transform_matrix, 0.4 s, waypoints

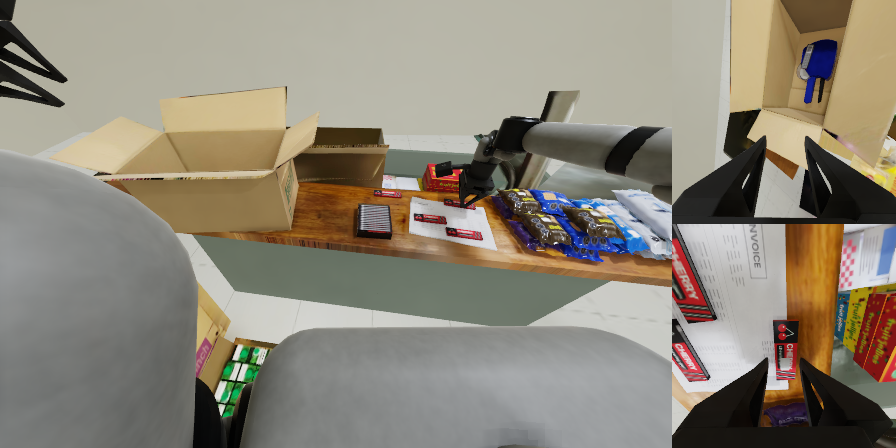R 551 -325 25, 1 -1 -100, 95 -31 1, 38. L 461 515 343, 54 -26 -80, -84 -18 -51, 46. Base. Camera 65 59 431, 69 0 -72, 0 -100 -1
right matrix: 0.306 0.952 0.006 0.551 0.952 -0.306 -0.005 -0.325 -0.003 0.007 -1.000 0.025; gripper: 0.038
left matrix: 0.012 -0.842 0.540 0.461 -0.949 -0.180 -0.260 0.515 0.316 -0.509 -0.801 0.343; gripper: 0.046
base: 0.000 0.000 0.000

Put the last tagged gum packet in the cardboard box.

right matrix: 0.307 0.952 0.006 0.551 0.952 -0.307 -0.006 -0.326 -0.004 0.007 -1.000 0.013
left matrix: 0.012 -0.842 0.540 0.460 -0.949 -0.180 -0.259 0.515 0.316 -0.509 -0.801 0.343; gripper: 0.047
